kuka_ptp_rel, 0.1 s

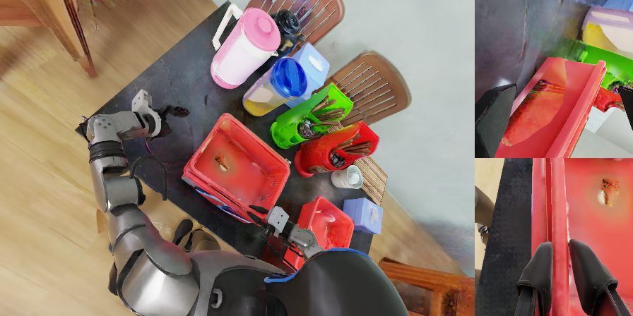R joints 18 -75 9 -29 25 2 33, 171 -133 109, 30 71 -63, 95 -30 11, 14. L joints -41 30 28 50 -95 74 21, 346 146 104, 55 -68 -48, 44 -25 86, 81. Camera 68 234 713, 34 -40 -85, 20 -85 49

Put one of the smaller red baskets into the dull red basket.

R: PTP_REL {A1 -0.05, A2 0.12, A3 -0.02, A4 -0.15, A5 -0.10, A6 -0.03, A7 -0.21}
R: GRIP(14.9)
L: GRIP(81.7)
